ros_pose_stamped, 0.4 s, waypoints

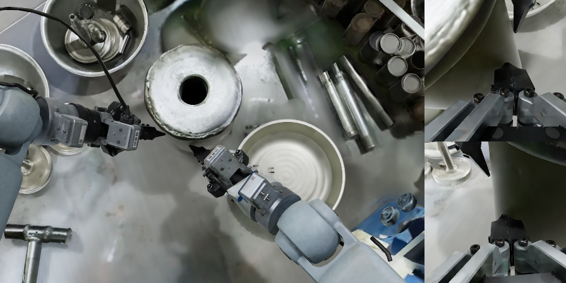R 407 -33 121, 62 53 -58, 66 -75 2, 0. L 440 20 138, -8 -72 -69, -90 36 -26, 0. Camera 256 -44 1160, 15 -3 -99, -17 -99 0
right_pose: {position: {x: 0.4070, y: -0.0328, z: 0.1213}, orientation: {x: -0.832, y: -0.316, z: -0.431, w: 0.153}}
right_gripper: {position: 0.0000}
left_pose: {position: {x: 0.4404, y: 0.0202, z: 0.1380}, orientation: {x: 0.475, y: -0.788, z: 0.310, w: 0.241}}
left_gripper: {position: 0.0000}

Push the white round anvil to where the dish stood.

right_pose: {position: {x: 0.4313, y: -0.0466, z: 0.1299}, orientation: {x: -0.829, y: -0.309, z: -0.447, w: 0.136}}
left_pose: {position: {x: 0.4553, y: 0.0002, z: 0.1518}, orientation: {x: 0.470, y: -0.783, z: 0.329, w: 0.239}}
left_gripper: {position: 0.0005}
